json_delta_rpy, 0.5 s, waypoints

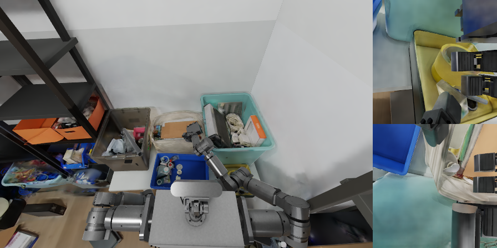R 593 -6 253, -2 -23 -97, -95 31 -6, 50, tips -60 -63 139, -72 -121 139, -48 -139 138, -6 -90 64. L 268 -239 113, 36 -7 -93, 48 -84 25, 9, tips -59 95 116, -56 114 113, -26 116 108, -11 105 33. Camera -111 8 1214, 66 5 -75, 3 -100 -3

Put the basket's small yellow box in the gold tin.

{"right": {"position": {"x": 0.0, "y": 0.0, "z": 0.1}, "rotation": {"roll": -0.1, "pitch": 0.0, "yaw": 0.0}, "grip": 0.42, "thumb": {"thumb_x": 0.6, "thumb_y": -0.4, "thumb_z": -0.4}, "index": {"index_x": 0.3, "index_y": 0.5, "index_z": -0.2}, "middle": {"middle_x": 0.3, "middle_y": 0.5, "middle_z": -0.2}, "ring": {"ring_x": 0.0, "ring_y": 0.0, "ring_z": -0.1}}, "left": {"position": {"x": -5.1, "y": -2.6, "z": -15.2}, "rotation": {"roll": -0.6, "pitch": 1.1, "yaw": 0.4}, "grip": 0.05, "thumb": {"thumb_x": -0.3, "thumb_y": -0.6, "thumb_z": 0.9}, "index": {"index_x": 0.1, "index_y": -0.4, "index_z": -0.3}, "middle": {"middle_x": 0.0, "middle_y": -0.1, "middle_z": -0.1}, "ring": {"ring_x": -0.1, "ring_y": 0.0, "ring_z": -0.3}}}
